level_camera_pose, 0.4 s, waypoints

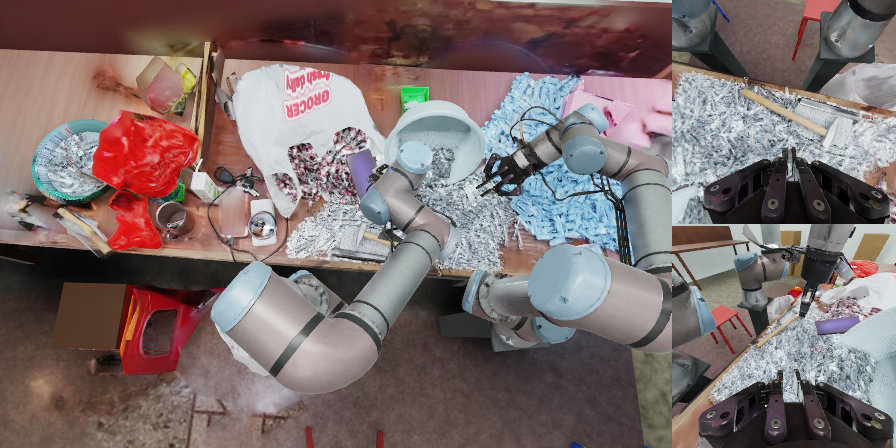R 410 1044 390, -58 76 -28, -44 0 90, 20. L 167 1094 337, -1 99 -10, -99 -2 -14, 6. Camera 1208, 0 96 27, 100 0 0
R603761347442576472456500590020 L542773334499599490401498486006

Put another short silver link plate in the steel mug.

L515768356502600492417497445005
